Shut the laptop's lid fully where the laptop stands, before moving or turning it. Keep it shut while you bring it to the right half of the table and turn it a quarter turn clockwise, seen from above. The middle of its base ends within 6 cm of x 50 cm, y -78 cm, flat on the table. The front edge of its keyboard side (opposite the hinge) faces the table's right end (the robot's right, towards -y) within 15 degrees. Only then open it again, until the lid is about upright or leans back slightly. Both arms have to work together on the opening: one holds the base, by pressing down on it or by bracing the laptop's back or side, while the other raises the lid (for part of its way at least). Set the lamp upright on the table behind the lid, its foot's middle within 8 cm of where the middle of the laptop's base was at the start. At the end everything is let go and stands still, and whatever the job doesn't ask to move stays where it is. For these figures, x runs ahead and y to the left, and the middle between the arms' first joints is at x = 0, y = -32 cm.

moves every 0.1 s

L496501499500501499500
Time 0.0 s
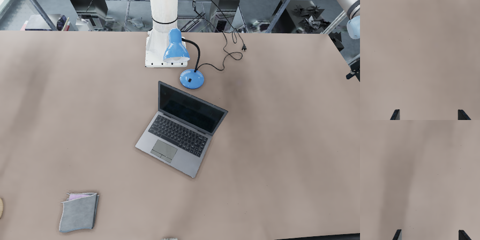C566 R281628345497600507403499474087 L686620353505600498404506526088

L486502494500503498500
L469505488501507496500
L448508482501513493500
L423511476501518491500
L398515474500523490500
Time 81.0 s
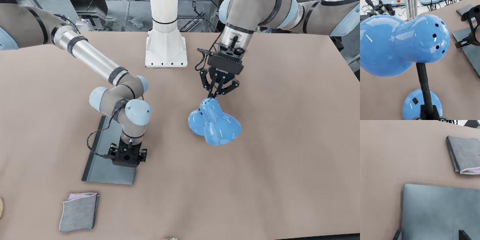C566 R442671274469588463405471509087 L525612321484591461408500539013

R484500504502503500500 L490502498
R484501505502503500500 L490502498
R484501505502503500500 L490502498
R485501505502503500500 L490501497
R485501505502502500500 L491501497
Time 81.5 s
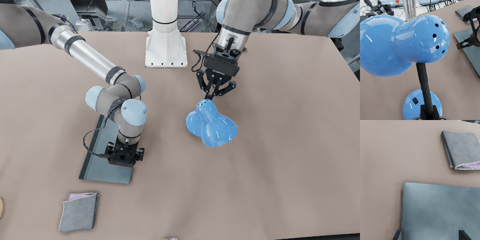C566 R439672275469589466405471511087 L522613319484591461408500539013

R485501505502502501500 L491501497
R484500505502502501500 L491502497
R484501505502503501500 L490502497
R484500505502503500500 L490502497
R485501505502503500500 L490502498
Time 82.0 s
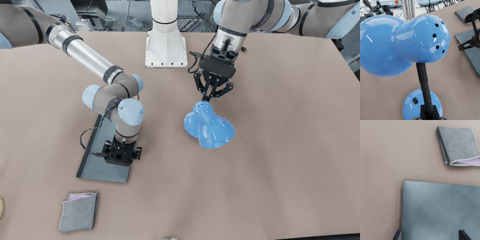C566 R436672277468589468405471513087 L520613318484591461408500539013

R485501505502502500500 L490501498
R485501505502502500500 L490501498
R485501506503502500500 L490501497
R485501506503502500500 L490501497
R485500506503502500500 L490502497
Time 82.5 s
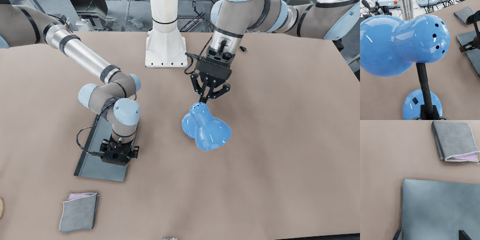C566 R433672279468590471405471513087 L517613317484591461408500539013

R485501506502502500500 L490502497
R485501506502502501500 L490502497
R485501506502502501500 L490502498
R485501506502502501500 L490501498
R485500506502502500500 L490501498
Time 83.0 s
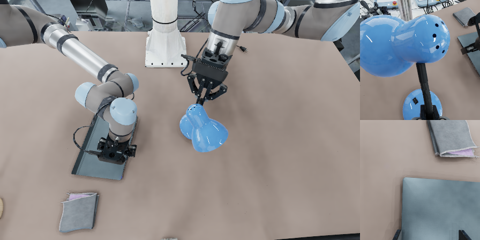C566 R430672281468591473405471514087 L515613316484591461408500539013

R485500506502502500500 L490501497
R485500506502502500500 L490501497
R486500506502502500500 L490501497
R486501506502502500500 L490502498
R488501504 L492502499
